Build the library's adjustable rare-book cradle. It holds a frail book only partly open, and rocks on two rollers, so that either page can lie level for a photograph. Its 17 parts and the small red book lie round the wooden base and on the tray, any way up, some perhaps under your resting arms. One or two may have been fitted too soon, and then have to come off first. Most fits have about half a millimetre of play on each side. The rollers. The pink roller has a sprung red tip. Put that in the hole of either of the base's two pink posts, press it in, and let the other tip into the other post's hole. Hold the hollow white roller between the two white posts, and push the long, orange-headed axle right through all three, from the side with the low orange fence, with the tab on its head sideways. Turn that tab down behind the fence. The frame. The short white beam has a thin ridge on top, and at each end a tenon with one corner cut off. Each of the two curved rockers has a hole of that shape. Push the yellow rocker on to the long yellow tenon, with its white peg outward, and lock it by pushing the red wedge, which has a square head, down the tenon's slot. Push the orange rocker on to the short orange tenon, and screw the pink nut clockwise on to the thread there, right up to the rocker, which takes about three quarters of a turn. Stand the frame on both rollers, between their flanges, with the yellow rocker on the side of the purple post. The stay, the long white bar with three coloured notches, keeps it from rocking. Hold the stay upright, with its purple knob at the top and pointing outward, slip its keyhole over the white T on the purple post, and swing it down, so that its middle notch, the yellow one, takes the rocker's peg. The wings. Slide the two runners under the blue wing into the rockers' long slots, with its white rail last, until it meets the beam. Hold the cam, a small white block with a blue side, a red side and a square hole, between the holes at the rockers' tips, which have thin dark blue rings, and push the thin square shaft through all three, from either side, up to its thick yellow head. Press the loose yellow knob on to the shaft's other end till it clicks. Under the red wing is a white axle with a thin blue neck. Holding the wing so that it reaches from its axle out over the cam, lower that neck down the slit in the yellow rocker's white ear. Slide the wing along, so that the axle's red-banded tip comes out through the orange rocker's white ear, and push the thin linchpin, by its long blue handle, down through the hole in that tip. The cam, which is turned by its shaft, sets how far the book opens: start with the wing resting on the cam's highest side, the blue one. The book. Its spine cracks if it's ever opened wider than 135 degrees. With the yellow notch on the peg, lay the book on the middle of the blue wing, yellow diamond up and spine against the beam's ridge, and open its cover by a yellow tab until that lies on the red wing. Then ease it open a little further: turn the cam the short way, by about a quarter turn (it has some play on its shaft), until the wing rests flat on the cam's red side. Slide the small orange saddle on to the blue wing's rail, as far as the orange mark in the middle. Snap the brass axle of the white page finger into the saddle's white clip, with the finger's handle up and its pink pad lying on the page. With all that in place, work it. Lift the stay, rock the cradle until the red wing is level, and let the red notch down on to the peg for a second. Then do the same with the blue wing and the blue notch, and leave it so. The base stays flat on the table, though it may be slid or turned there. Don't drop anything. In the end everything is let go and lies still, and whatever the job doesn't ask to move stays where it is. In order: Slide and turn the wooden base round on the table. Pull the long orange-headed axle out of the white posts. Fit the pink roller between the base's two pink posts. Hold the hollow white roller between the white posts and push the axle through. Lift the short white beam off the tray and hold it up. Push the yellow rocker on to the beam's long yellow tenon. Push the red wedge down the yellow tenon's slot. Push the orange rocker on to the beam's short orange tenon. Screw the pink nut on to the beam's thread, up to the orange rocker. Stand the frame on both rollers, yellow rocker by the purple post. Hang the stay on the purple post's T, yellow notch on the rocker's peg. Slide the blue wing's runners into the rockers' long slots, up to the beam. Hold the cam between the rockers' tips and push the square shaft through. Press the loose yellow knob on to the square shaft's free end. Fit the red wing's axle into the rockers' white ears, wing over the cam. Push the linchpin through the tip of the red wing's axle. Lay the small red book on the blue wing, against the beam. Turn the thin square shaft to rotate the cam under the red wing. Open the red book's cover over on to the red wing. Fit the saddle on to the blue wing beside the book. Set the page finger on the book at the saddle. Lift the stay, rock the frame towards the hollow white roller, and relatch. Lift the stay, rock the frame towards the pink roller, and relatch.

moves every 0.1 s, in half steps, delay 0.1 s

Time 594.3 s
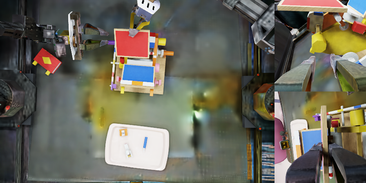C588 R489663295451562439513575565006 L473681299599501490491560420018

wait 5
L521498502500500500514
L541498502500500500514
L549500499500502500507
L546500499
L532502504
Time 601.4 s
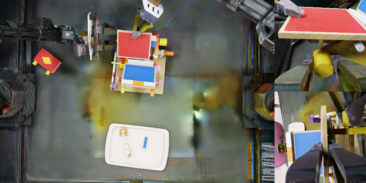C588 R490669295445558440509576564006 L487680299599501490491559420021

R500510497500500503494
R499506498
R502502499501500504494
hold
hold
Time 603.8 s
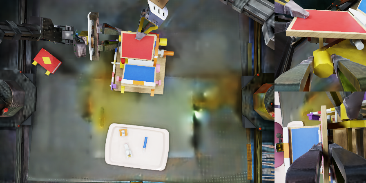C588 R493670294443556440506576565006 L487680299599501490491559420021

R506500498
hold
hold
hold
hold
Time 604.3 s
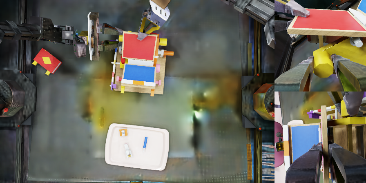C588 R494670294443556440506576565006 L487680299599501490491559420021

R504502499
R507502500500500503494
R509500499
R509500499
R509502499
R508502497
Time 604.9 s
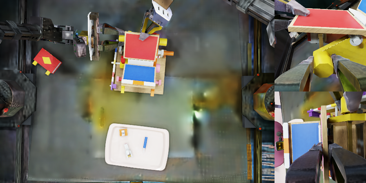C588 R496670294442555440505576565006 L487680299599501490491559420021

R506502498
R506502498
R504502499
hold
hold
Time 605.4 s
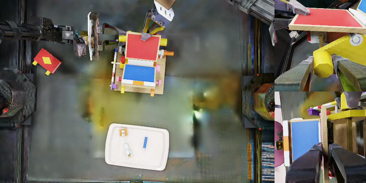C588 R497670294442555440506576565006 L487680299599501490491559420022

hold
R501504502494500499494
R501506504490500503494
R499508506485500503494
R498512507481500501494
R498510507487500499494
R498508504493500500494
R497506502
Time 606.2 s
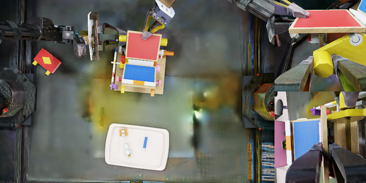C588 R497671295441550437504580559006 L487680299600501490492559420022

R497508502
R497508502
R497506502
R497506502
R496504501
R497504500
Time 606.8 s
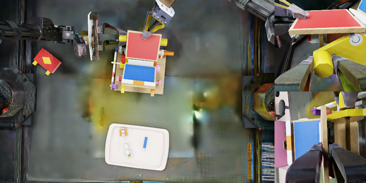C588 R497671295441549436504582558006 L487680299600501490492559420022

hold
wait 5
R500502500499500498514
R500502500500500500510
R500502500500500500507
hold
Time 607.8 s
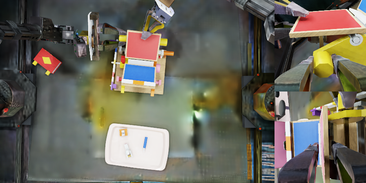C588 R497671295441549436505582557016 L487680299600501490492559420022

hold
hold
L499500498500500500514
L499500498500500500511
L500500500500500500509
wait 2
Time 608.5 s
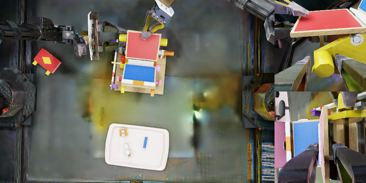C588 R497671295440549436505582558016 L487680299600501490492559420031

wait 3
R516482518 L471500504
R533466535 L440502506
R559422534 L396500500506496501500
R581382523 L362504492509490506500
R576374465512498493500 L405500515534476520500
R568392410520492483500 L459494550560464531500
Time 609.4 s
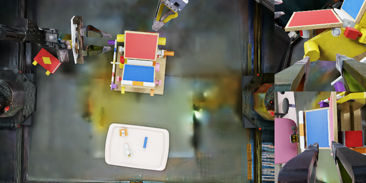C588 R507659299441549435505582557016 L473681296599504490490565425033

R555436365532486472500 L492476578568454539500
R548466341540482466500 L500462594568448542500
R553490345552484469500 L487448591556446543500
R562502358561484475500 L476438582547448540500
R568504386564490486500 L462430563531454539500
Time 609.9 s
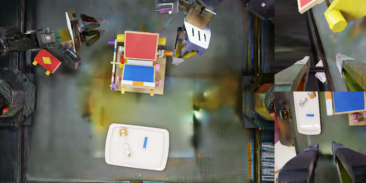C588 R519648270460576448514561578016 L471674309591531528480591464033

R568506406564492493500 L455432543520458537500
R556504427554504500500 L444436504507472540500
R544504435545514504500 L438442469493482542500
R521508440523536501500 L442454441483496537500
R501512437503552498500 L446460433487504537500
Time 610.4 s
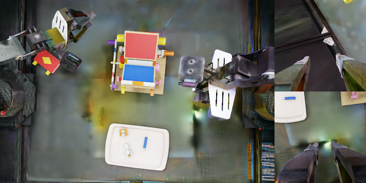C588 R532647249463591482519527594016 L462661307572553545455585471033

R478524439485568486500 L458462405482522533500
R466534440473578477500 L465460382475536531500
R457546445466582468500 L505466412477532519500
R448546446467582465500 L541474450481522511500
R445554446469582461500 L552486494488508504500
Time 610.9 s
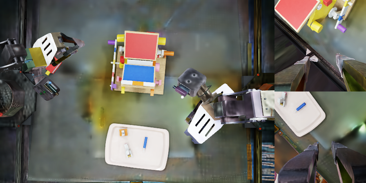C588 R527653235470594484572533561016 L458653285565573522431569477033

R445560441471582457500 L547496517491500501500
R441576436475584456500 L528500524496494501500
R437590434479584454500 L512500523497492500500
R428612442486562463500 L504496519497492500500
R419626450494542475500 L501496519497492500500
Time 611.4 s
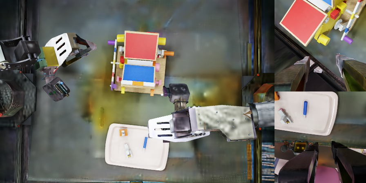C588 R515669222491597476600509496016 L465653284564575517428566478033

R427626462499522488500 L500496517497494500500
R439620470500508497500 L500498517499494498500
R460592480 L499498516499494498500
R479568485 L499498513
R490536490 L500498510
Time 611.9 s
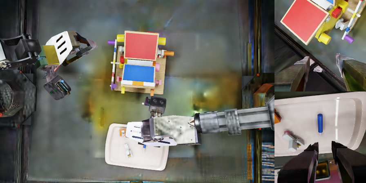C588 R503693215495596474598500482016 L465652285564575517429566476033

R498518494 L501498504
R503510498
R504508499
R504508499
R504508499
R506508501
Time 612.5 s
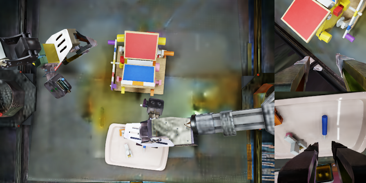C588 R502696214494596474598501482016 L465652285564575518430567475033

R503506500
R503504500
hold
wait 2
R499520496502502499507
R497542490502502499507
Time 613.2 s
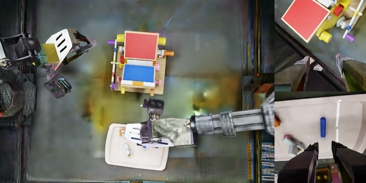C588 R502697214495597475598501482017 L465652285564574518430567475033

R499548488
R499542488
R498526494
R498516497
R498510497
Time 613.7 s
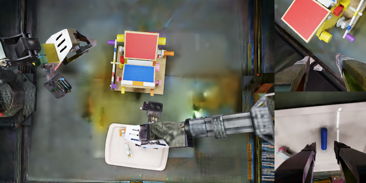C588 R502705212495597476598501481022 L465652285564574518430567475033

R499508496
R500508497
R499510496
R500510497
R500510497
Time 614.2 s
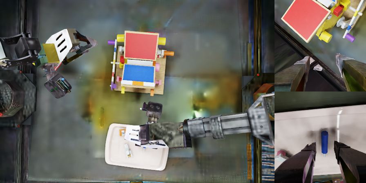C588 R502707211495597476598501481022 L465652285564574518430567475033

R500506497
hold
hold
hold
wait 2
R500500500499498498477
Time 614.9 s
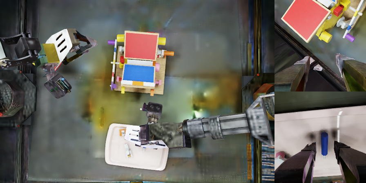C588 R502708211495597476598500481022 L465652285564574518430567475033

R498500501502498499477
R498498501500500500490
R497498502500500500492
R497498502500500500492
R497498502500500500492
R496500501
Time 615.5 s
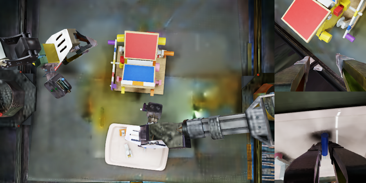C588 R502709211496597475598499482008 L465652285564574518430567475033

R496498501
R497498502
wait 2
R498468501 L518498501506510505500
R497438502 L540496500513520511500
R513392521501498509492 L576496499521536519500
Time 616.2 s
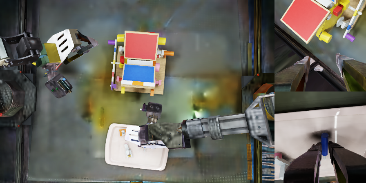C588 R503707211497597476598498483008 L466652286563576517427565479033

R528354539500496517492 L604496496529548523500
R552352561503492525492 L619504490533554525500
R567370575506488525492 L621512486533556525500
R560392595514478539492 L612516480529552523500
R547408609520468555492 L601518478526546518500
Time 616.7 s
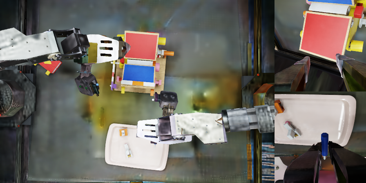C588 R510680221484596478599514491008 L489656285552584513416549522033

R533424622533460565492 L573512484519534513500
R522432628545458571492 L552506487516524508500
R519440625557458567492 L529496492510514503500
R517446621564462564492 L514488495504506499500
R519452615573466556492 L505484496
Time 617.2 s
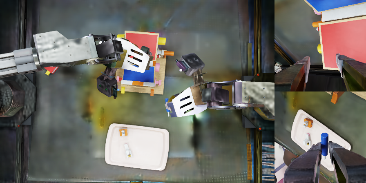C588 R515661248442582495576555535008 L501661283546588512418537544033

R521456611578470552492 L504484495
R521464603585474545492 L504484495
R519470600588480539492 L504484495
R502496590585484532492 L502486496
R487518587580490525492 L502488496
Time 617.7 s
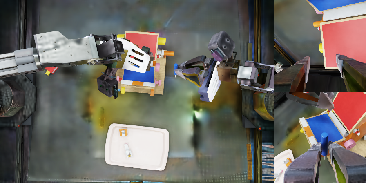C588 R519651272415549522543537583008 L502660283546588512418537544033

R468554565556494516492 L500490500
R458582551534498510492 L500492500
R464592532519498506492 L500494500
R475592523515498504492
R488576511508500501492
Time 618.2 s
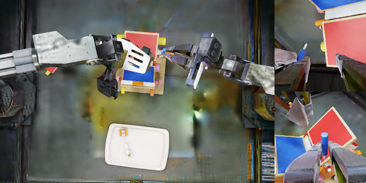C588 R511661284409528532535508593008 L502659283547587512419538545033

R500564503
R506542498
R506526498
R505518496
R506516495
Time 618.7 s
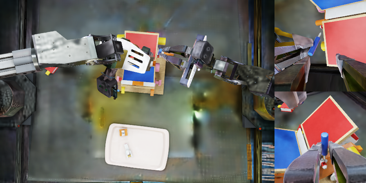C588 R510669286409526533536505593008 L502659283547587512419538545033

R506514495
R506516495
R504512495
R502506496
hold
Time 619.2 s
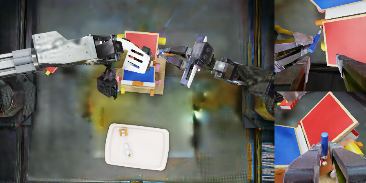C588 R510671286410527533536505593008 L502659283547587512419538545033

hold
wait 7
R496502501503496500492
R492504503506494501492
R495502506
R497500510
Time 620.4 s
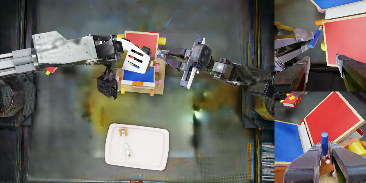C588 R510672284409527531533503595008 L502659283547587512419538545033

R498494511
R499494508
R500492510
R500492510
R499494508
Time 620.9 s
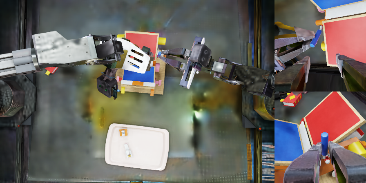C588 R510673285408526530532503595008 L502659283547587512419538545033

R496492505
R498494504
R498496501
R498496501
hold
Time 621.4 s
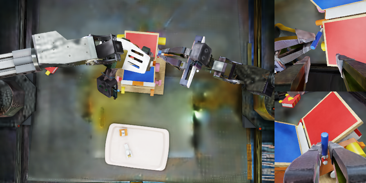C588 R509672286409526531533503594008 L502659283547587512419538545033

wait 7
R499502498
R500504500
R500506500
R502510499
R502512499
R500512497
R502516496
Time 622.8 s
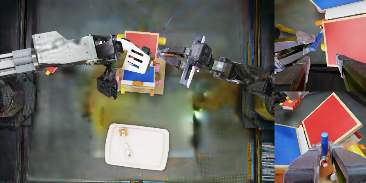C588 R509672286408524531533503594008 L502659282547587512419538545033

R502516496
R502514496
R504514495
R502512496
R502512496
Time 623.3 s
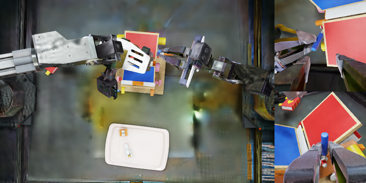C588 R509672286408524532534504594008 L502659282547587512419538545033

R502512496
R502510496
R502508496
R502506496
R502506496
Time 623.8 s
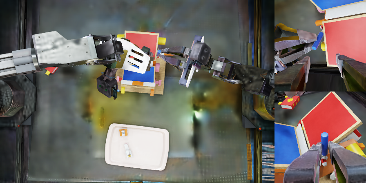C588 R509673286408525532534503594008 L502659282547587512419538545033

R502506496
R503506498
R502506496
R500504497
R500504497
R500504497
R502504499
R502504499
R502504499
R502504499
R502504499
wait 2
R500496497
R502492499
R502490499
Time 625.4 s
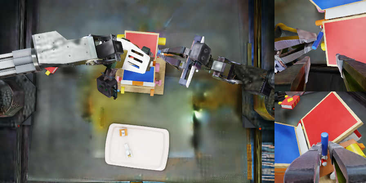C588 R509674286409526531533503594008 L502659282547587512419538545033

R498480501
R497476502
R495476504500500507492
R495474504500500507492
R495474504500502507492
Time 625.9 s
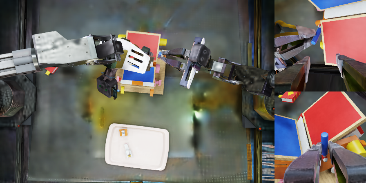C588 R510675285409529530532503595008 L502659282547587512419538545033

R496476505500502507492
R495480504502502506492
R495484504
R496488505
R497492502
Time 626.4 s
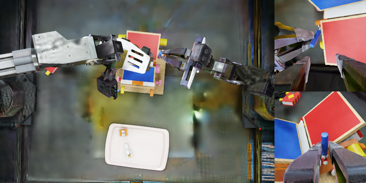C588 R510673285409527531533504594008 L502659282547587512419538545033

R498492504
R498494504
R498496504
R497496502
hold
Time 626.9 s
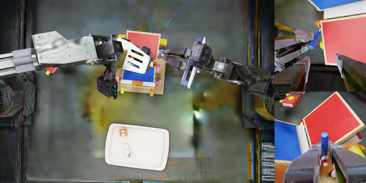C588 R510672285409526531533503594008 L502659282547587512419538545033

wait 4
R503502500
R504502502
R506504501
R506504501
R503504500
R503504500
R504506499
R506506501
R504506499
R504506499
R506506501
R503504500
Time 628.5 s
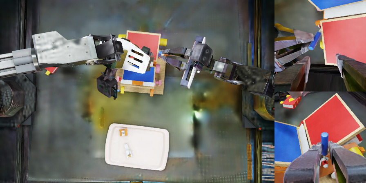C588 R510672285408526531533503594008 L502659282547587512419538545033

R501504502
R501504502
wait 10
R502500499
R503502498
hold
R502500499
R500502500
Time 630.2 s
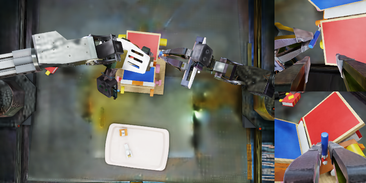C588 R510673285409526531533503594008 L502659282547587512419538545033

hold
R500504500
R500506497
hold
hold
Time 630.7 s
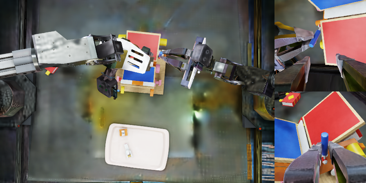C588 R510673285409526531533503594008 L502659282547587512419538545033

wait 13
R500502500
R500506500
R500508500
R498508501
R498508501
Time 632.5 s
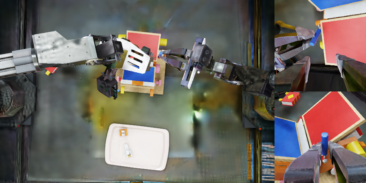C588 R511675285409526531533503594008 L502659282547587512419538545033

R500508500
R499508498
R500510500
R500512500
R499508498
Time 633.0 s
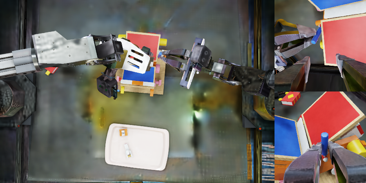C588 R510676285408525531533503594008 L502659282547587512419538545033

R500506500
R500504500
hold
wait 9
R500500500500500500521
R500500500500500500521
